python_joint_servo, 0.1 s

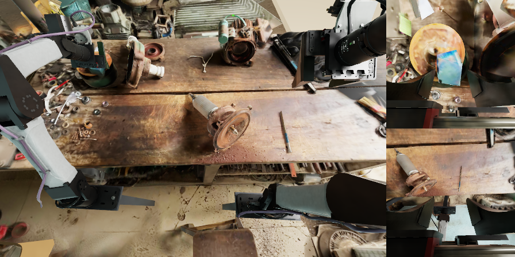R joints -10 85 111 -87 -5 -11, 276 -350 307, 49 1 -87, 3 -100 1, 87. L joints 10 122 99 -24 3 8, 543 407 98, 69 8 -72, 5 -100 -6, 87. Camera -18 -68 613, 44 4 -89, 5 -100 -2
right.servo_j([-0.181, 1.485, 1.930, -1.514, -0.093, -0.189])
right.gripper.move(0.087)
left.servo_j([0.183, 2.130, 1.734, -0.413, 0.049, 0.135])
left.gripper.move(0.087)

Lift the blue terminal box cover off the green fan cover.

left.servo_j([0.186, 2.133, 1.731, -0.409, 0.058, 0.139])
